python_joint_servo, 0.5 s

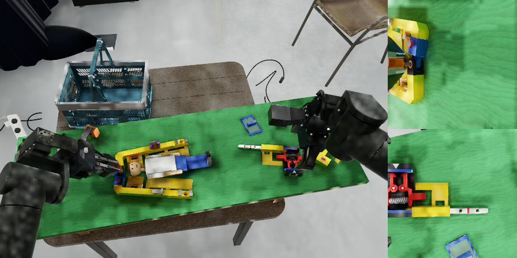R joints -48 -50 59 -91 6 48 74, 494 -305 206, 4 17 -99, 97 -24 0, 106. L joints -33 26 -22 -69 163 -14 85, 536 193 199, 5 -64 -77, 100 8 0, 13. Camera 143 37 937, 54 -9 -84, -17 -99 0
right.servo_j([-0.835, -0.872, 1.028, -1.594, 0.112, 0.837, 1.291])
right.gripper.move(0.106)
left.servo_j([-0.584, 0.447, -0.389, -1.212, 2.852, -0.236, 1.489])
left.gripper.move(0.013)

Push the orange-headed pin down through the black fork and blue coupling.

left.servo_j([-0.585, 0.438, -0.396, -1.170, 2.851, -0.204, 1.471])
left.gripper.move(0.000)
